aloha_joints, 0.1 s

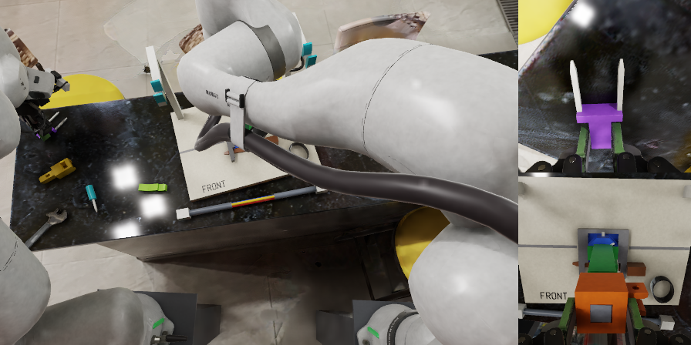R joints 36 13 3 -109 0 123 22, 478 72 220, 0 1 -100, 31 -95 -1, 45. L joints 20 32 10 -114 12 139 56, 477 626 17, -21 14 -97, -56 -83 0, 18. Camera 75 5 917, 32 2 -95, 4 -100 -1
[0.355, 0.565, 0.179, -1.993, 0.204, 2.419, 0.977, 0.21, 0.631, 0.231, 0.044, -1.910, -0.007, 2.150, 0.388, 0.52]

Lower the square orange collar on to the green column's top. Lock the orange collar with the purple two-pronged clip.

[0.355, 0.565, 0.179, -1.993, 0.204, 2.419, 0.977, 0.00, 0.631, 0.235, 0.044, -1.914, -0.007, 2.159, 0.389, 0.05]
